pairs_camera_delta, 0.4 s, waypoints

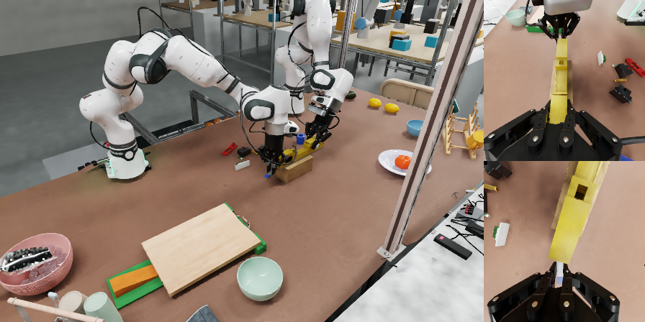R 122 38 1329, -3 87 49, 85 28 -45, 18. L 309 -73 1451, -43 89 15, -62 -42 66, 33. Camera 857, -1 -84 -55

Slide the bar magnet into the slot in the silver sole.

R: position x=+2 y=+0 z=-1 rotation rx=+1.1 ry=+4.6 rz=+2.4 grip=-18 | L: position x=+1 y=+0 z=+1 grip=-33
